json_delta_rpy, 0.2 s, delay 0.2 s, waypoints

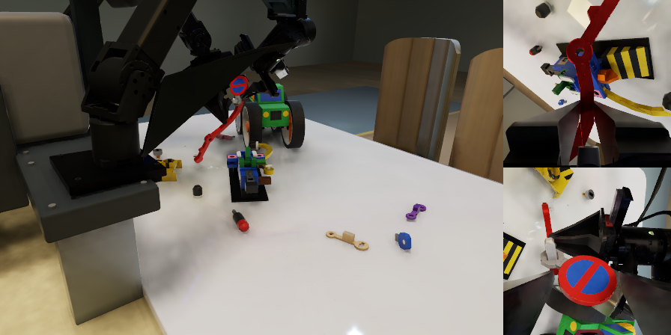R 388 5 233, -18 71 -68, 1 69 72, 61. L 363 42 137, -7 -72 -69, 74 43 -52, 15. Camera -146 -737 383, 56 74 -37, 79 -61 0

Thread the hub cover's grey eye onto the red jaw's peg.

{"right": {"position": {"x": -8.0, "y": -18.1, "z": 13.7}, "rotation": {"roll": -0.4, "pitch": -5.5, "yaw": 7.1}, "grip": 0.73}, "left": {"position": {"x": 0.3, "y": 0.7, "z": -0.7}, "rotation": {"roll": 0.9, "pitch": -0.1, "yaw": 0.2}, "grip": 0.00}}
